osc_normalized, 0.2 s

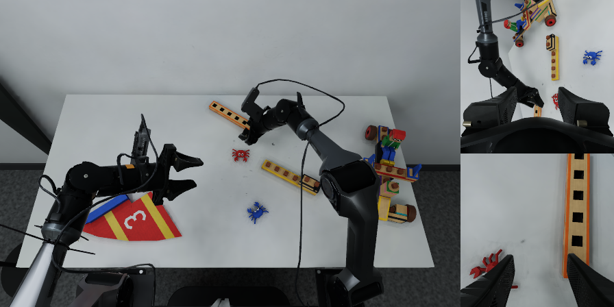R 468 -46 59, 22 46 -86, 88 -47 -2, 53. L 230 92 282, 29 -81 -52, -58 28 -77, 53. Camera -4 14 884, 42 -1 -91, 1 -100 1

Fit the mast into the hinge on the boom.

[0.137, 0.072, -0.022, 0.103, -0.069, -0.046, -0.06, 0.000, 0.000, 0.000, 0.000, 0.000, 0.000, -0.04]
